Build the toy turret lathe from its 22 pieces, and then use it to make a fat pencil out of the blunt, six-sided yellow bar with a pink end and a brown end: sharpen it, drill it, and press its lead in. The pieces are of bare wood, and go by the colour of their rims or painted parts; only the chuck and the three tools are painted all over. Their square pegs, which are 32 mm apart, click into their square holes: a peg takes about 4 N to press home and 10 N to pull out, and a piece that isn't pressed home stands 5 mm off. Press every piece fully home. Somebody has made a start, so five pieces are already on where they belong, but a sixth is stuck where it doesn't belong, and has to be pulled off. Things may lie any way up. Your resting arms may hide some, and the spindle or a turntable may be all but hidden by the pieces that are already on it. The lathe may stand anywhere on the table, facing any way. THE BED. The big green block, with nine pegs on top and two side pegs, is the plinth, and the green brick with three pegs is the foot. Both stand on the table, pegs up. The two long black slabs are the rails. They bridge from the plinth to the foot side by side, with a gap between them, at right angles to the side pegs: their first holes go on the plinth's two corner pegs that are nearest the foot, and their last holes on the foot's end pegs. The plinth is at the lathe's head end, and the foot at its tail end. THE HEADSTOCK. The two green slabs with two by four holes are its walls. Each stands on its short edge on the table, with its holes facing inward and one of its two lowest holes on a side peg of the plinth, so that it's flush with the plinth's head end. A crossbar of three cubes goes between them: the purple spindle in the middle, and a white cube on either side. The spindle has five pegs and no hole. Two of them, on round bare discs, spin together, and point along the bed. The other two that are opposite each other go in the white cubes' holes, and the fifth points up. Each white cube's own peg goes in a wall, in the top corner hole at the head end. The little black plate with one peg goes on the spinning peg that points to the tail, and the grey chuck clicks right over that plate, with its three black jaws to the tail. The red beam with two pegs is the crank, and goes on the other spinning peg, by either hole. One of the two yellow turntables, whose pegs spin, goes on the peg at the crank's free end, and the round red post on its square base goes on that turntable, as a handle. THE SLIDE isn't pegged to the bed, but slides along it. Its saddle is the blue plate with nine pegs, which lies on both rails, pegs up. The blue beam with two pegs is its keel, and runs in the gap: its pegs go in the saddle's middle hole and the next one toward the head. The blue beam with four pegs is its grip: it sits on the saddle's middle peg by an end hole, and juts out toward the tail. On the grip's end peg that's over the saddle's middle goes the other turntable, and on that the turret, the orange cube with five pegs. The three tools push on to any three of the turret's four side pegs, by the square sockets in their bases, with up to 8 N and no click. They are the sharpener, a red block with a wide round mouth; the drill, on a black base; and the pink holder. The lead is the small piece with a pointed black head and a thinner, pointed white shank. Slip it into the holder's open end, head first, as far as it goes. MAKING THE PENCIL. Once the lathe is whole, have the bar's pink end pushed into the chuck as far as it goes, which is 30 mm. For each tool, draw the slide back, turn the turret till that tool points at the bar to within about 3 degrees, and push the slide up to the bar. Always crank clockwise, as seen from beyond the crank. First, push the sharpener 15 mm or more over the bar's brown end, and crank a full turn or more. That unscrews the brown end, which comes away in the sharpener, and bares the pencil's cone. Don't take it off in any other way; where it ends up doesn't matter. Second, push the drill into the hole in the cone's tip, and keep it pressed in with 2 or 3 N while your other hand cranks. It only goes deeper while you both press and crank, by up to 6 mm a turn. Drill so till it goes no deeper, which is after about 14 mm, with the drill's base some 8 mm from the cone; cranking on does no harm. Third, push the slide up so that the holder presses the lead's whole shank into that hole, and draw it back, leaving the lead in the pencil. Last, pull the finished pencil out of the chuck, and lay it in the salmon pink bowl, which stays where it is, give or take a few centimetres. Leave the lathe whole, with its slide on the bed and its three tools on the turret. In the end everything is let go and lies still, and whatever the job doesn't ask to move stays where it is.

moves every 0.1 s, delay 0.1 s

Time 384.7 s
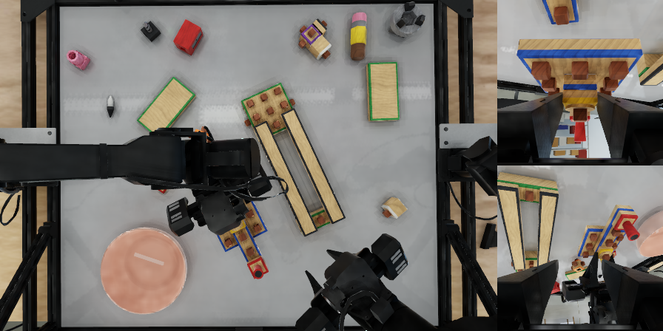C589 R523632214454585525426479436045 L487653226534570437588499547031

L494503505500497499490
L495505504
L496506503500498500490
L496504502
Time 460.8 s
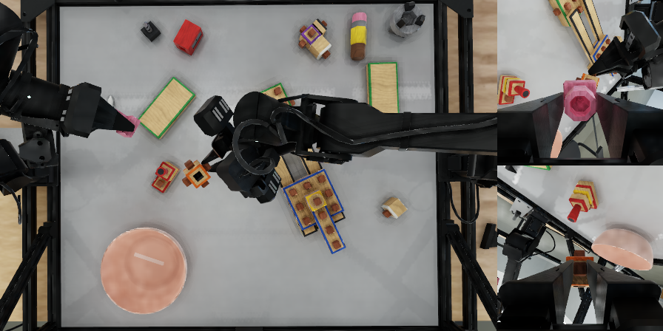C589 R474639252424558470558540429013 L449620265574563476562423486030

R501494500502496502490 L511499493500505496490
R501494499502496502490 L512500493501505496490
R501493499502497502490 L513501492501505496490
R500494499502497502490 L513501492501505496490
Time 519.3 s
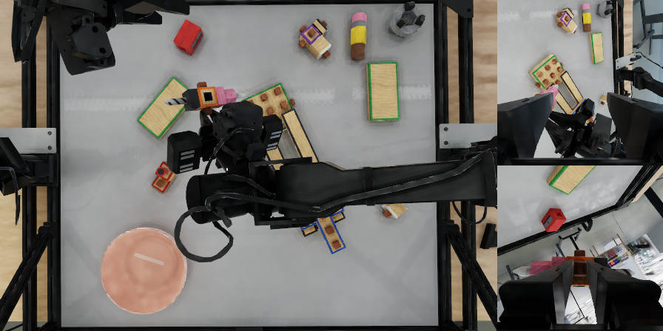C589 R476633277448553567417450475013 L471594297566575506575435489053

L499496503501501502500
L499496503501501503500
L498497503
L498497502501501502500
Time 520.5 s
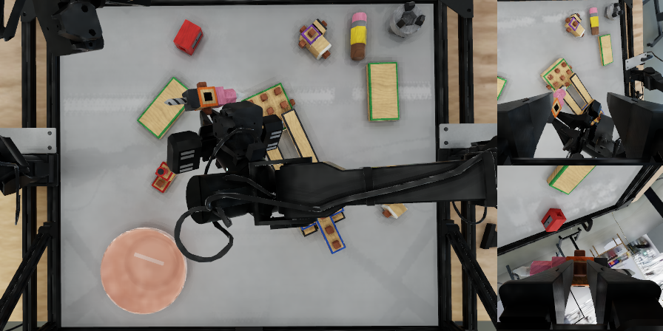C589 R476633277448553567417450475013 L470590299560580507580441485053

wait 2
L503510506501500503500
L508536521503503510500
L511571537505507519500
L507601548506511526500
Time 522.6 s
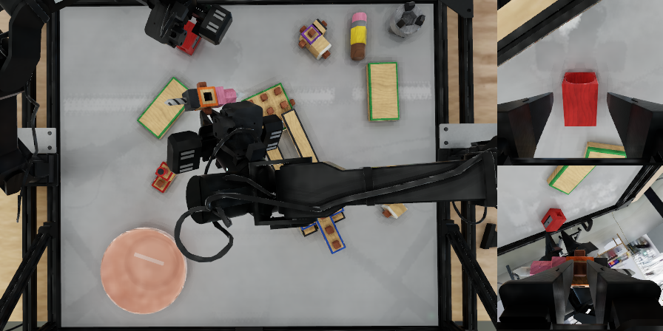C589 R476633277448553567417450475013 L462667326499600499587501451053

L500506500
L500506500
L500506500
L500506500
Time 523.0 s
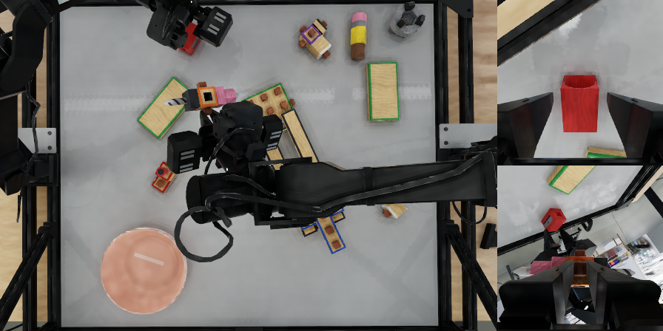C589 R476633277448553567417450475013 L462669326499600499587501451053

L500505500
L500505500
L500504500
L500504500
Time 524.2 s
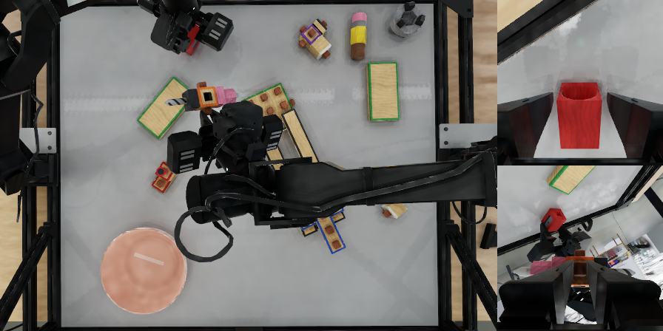C589 R476633277448553567417450475013 L463674326499600499587501451053

L500501500500500500460
L500501500500500500460
L500500500500500500460
L500500500500500500463
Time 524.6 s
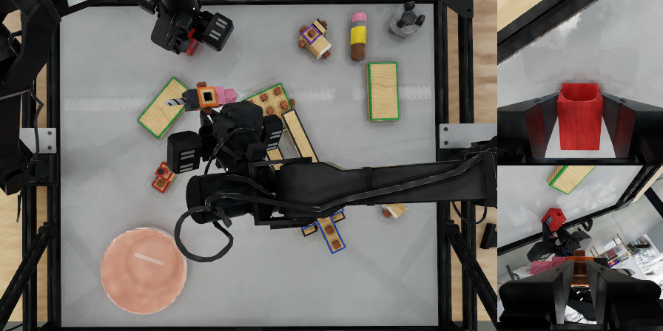C589 R476633277448553567417450475013 L463674326499600499587501451037

L500500500500500500463
L500500500500500500463
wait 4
R500499498499498500490 L500494500
R499499497498496500490 L500488500
R499498496498495501490 L501484501
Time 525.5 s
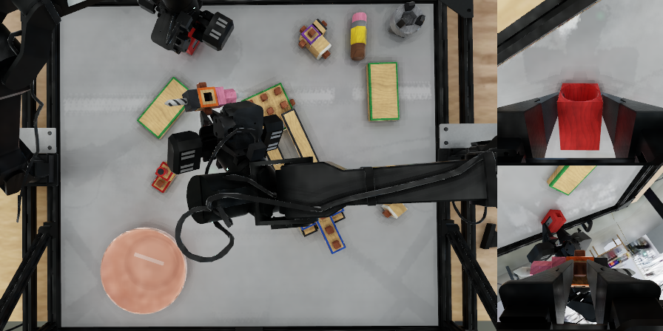C589 R476633276447554565417450474013 L463672326499600499587501451037

R499498497498495501490 L501485501
R499498497498496501490 L501485500
R499498497498497500490 L501484499501499499490
R500498498499497500490 L502483499
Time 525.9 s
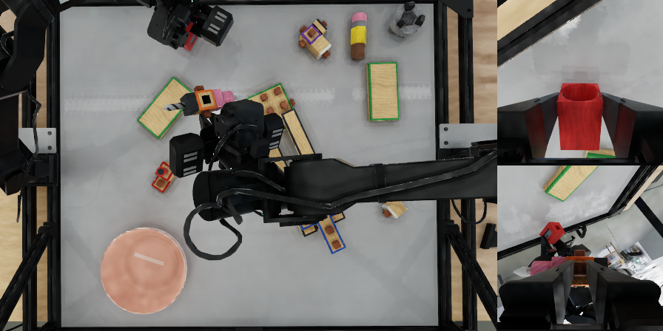C589 R476633275443556560419449471013 L463667326499600499587501451037

R500498498499497501490 L503484499502499498490
R500498498 L502484499
R499498497499497500490 L501485498501499499490
R500498498499497500490 L501484499501499499490
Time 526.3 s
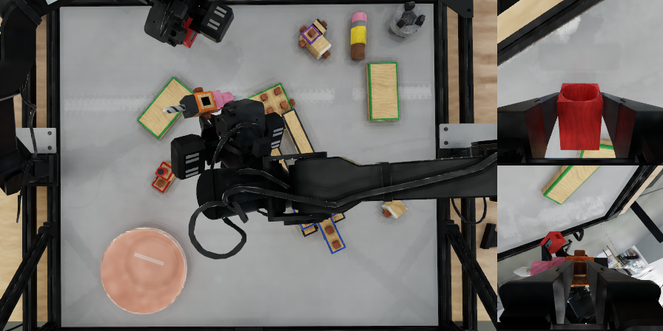C589 R476632274441556558421448469013 L464661326501600501588500452037

L501489500
R500499499499498501490 L502489499502498498490
R499498498 L503487497502497497490
R499498498499497501490 L504485496503497497490
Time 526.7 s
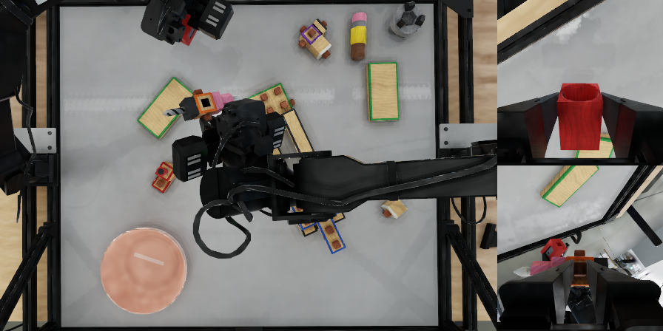C589 R476632273439557555422447467013 L464656325503600503589499454037

R500498497499497500490 L503485497503497497490
R500499497499497500490 L503485497502497497490
R500497498499497501490 L503485497502497497490
R500498498499497501490 L503485496503497497490
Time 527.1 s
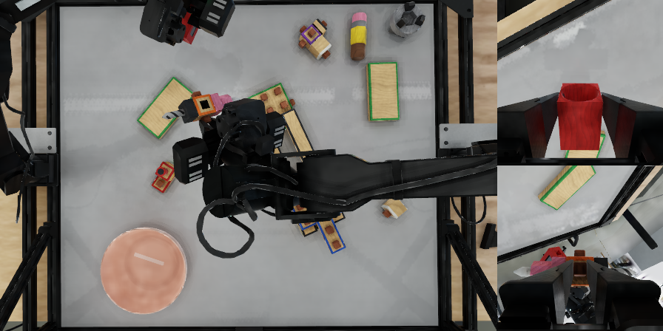C589 R476631272436557552423446465013 L466650324506600506591497458037

R500499498 L503488496502497497490
R500498499499498500490 L502488497502497497490
R499498499499497501490 L502486496502497496490
R499498499499497501490 L502485495503497496490
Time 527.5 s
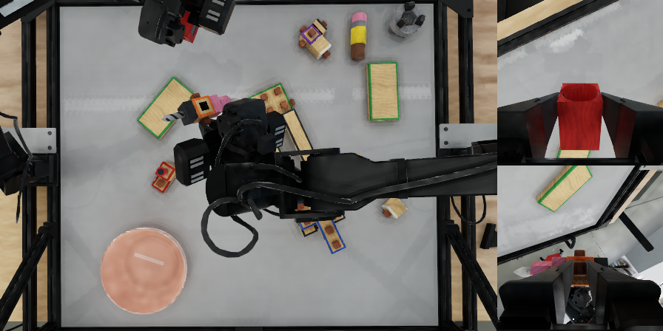C589 R475631272435558549425445463013 L466645322510599510592494462037

R499499499499497501490 L502485495503497496490
R499498499499497500490 L502485496502496496490
R499498500 L502485496502497496490
R499497500500498501490 L502486496502497496490
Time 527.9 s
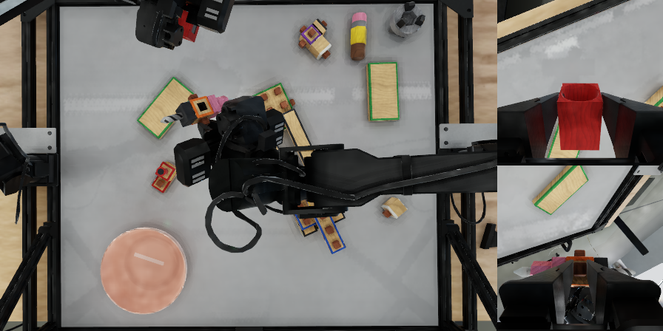C589 R475630271433558546426445462013 L467640320515598514594490466037

R500498499 L502489496502498497490
R500499500499498500490 L501490496501498498490
R499499500499498500490 L501490497501498498490
R499499500499498501490 L500490497501498497490
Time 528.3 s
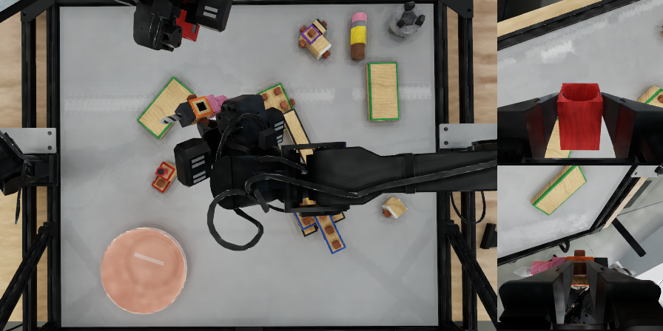C589 R475630271432558544427444461013 L468636319518597516594488468037

R499498500 L500491497502498497490
R499499500500498500490 L500493497501498498490
L501493497501498498490
L501492498
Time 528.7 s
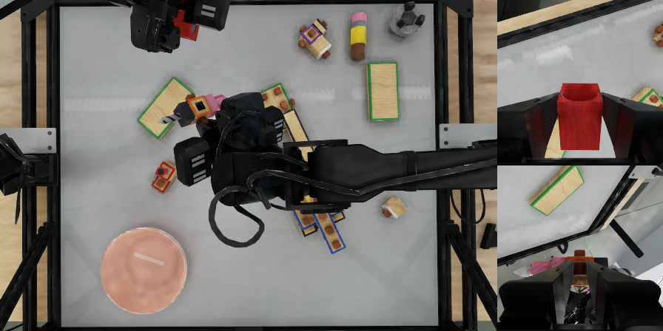C589 R474630271431558543428444459013 L468633317521596518594485471037

R499499500499498501490 L500494498501499498490
L500494498
R500499500 L500495498501499498490
L500494498
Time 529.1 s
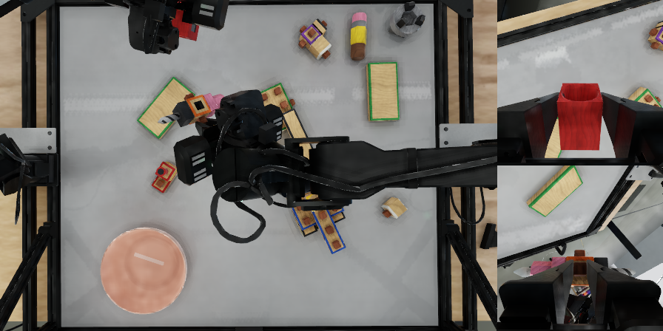C589 R474629271430558542429443459013 L468631317522596519594484471037

L500495498500499498490
R499499500500499501490 L501494498
L500495499501499499490
R499500500500499500490 L500495499501498499490
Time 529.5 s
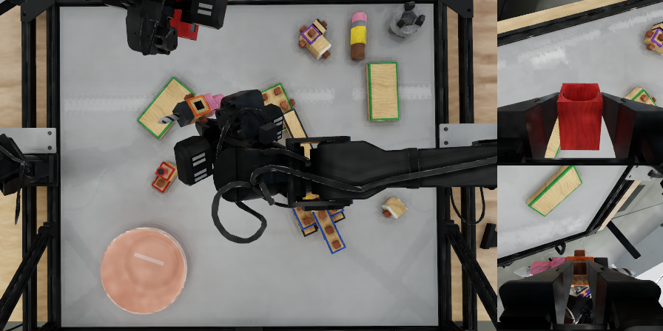C589 R474629271429557541429443458013 L469629316524595520594482473037

L500495498501498498490
R500500500500498500490 L500494498
R500500501 L501494498
L501497499
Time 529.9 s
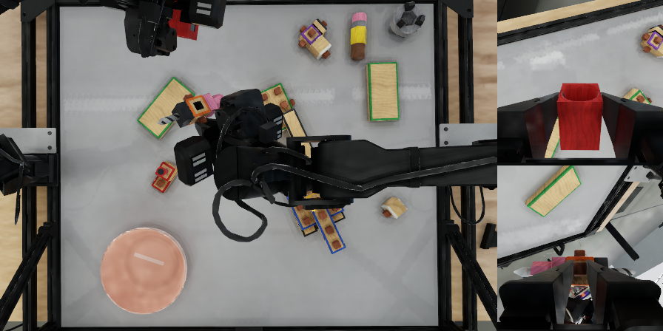C589 R474629271429557540430443457013 L469628315525594521595481474037

hold
hold
hold
L500499499500499498490
L500498498501496496490
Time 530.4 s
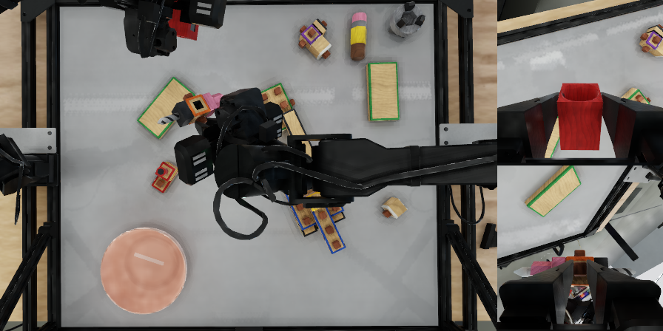C589 R474629271429557540430443457013 L469627315525594521595480474037

L500497496501492493490
L500497492500489489490
L499497490500487486490
L498497488499486483490
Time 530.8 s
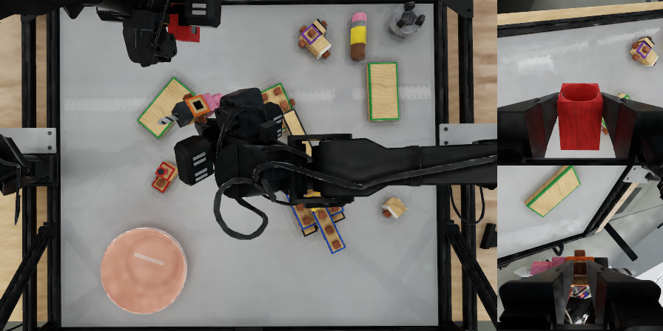C589 R474629271428557540430443457013 L469626312535590527594468487037

L496497486498485481490
L494499484497484479490
L492501483496484478490
L490503482495485478490
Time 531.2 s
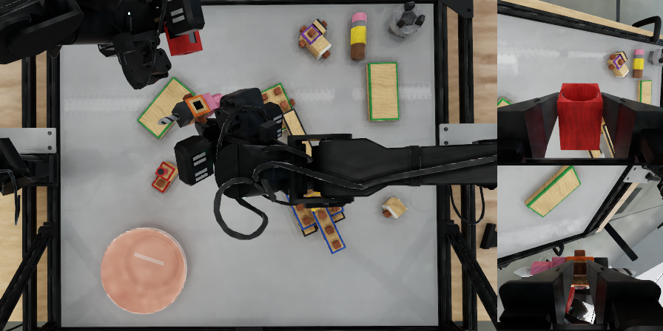C589 R474629271428557540430443457013 L467626306552578534581442508037

L489503482494487479490
L488504483493489480490
L489505484494491482490
L490505487494493485490
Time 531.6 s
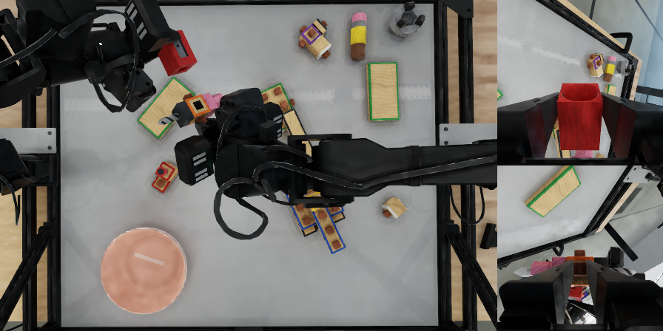C589 R474629271428557540430443457013 L462627299566564538560424525037

L492503490496495489490
L495502494497497493490
L498500497499499497490
hold
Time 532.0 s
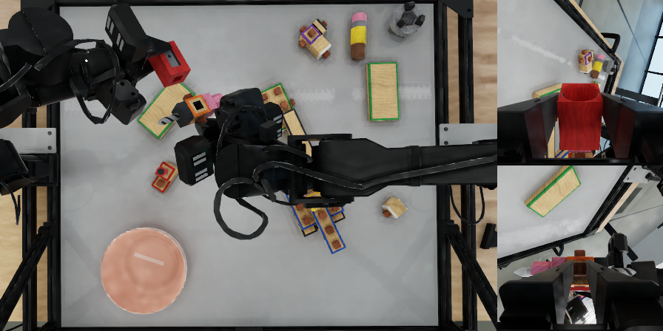C589 R474629271428557540430443457013 L460628296571558539550419531037

hold
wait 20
L502500497
L503501494
L504500493500499499490
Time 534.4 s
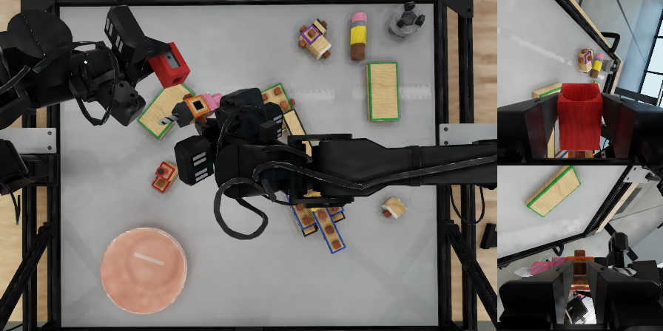C589 R474629271428557540430443457013 L461628295571558539550419531037

L503500494
L503500494
L503500495
L502499497501499499490
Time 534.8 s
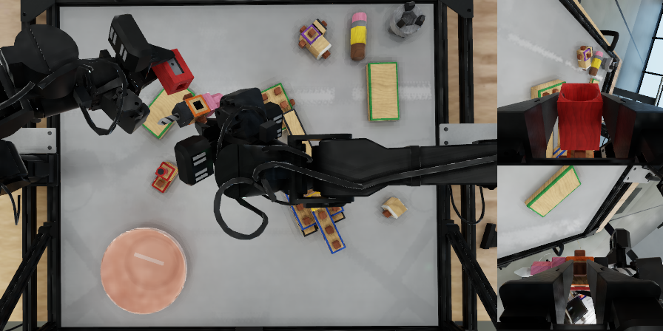C589 R474629271428557540430443457013 L462628293572557540549418531037

L502500496
L502500496
L502500495
L502500496
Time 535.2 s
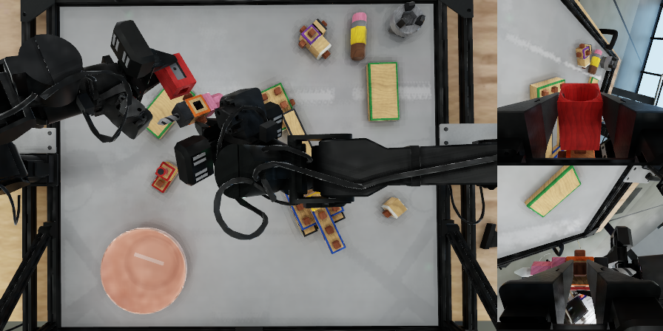C589 R474629271428557540430443457013 L463628291572557541548418530037

L502500497
L502500498
L502500498
L502499498
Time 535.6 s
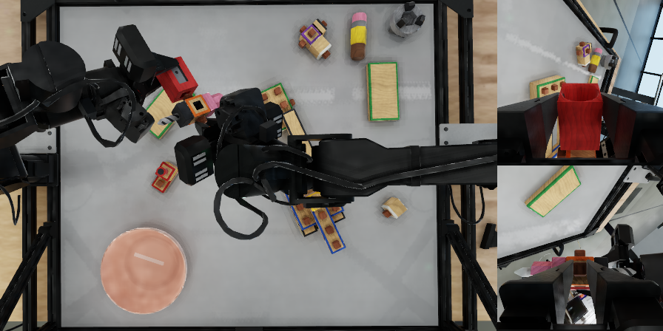C589 R474629271428557540430443457013 L464628290572557541548418530037

L501500498
L502500497
L502501496
L501500497
